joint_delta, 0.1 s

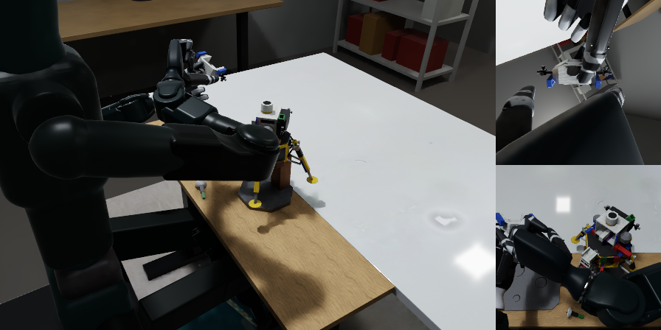R joints -73 -17 73 -31 -115 -5 51, 396 142 348, 83 51 -23, -37 81 45, 90, tips -21 18 211, -15 125 208, -28 67 143, -46 80 131, -69 90 130. L joints -12 29 -28 -33 -42 0 51, 429 174 313, 67 -38 64, 73 48 -48, 56, tips 3 53 219, -1 127 214, 16 74 153, 34 84 140, 58 94 142. Camera -34 -789 747, 42 69 -58, 85 -52 -1

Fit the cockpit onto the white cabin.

R498504502504496498500506t500501500i500500500m500500500 L511494509495502499492453
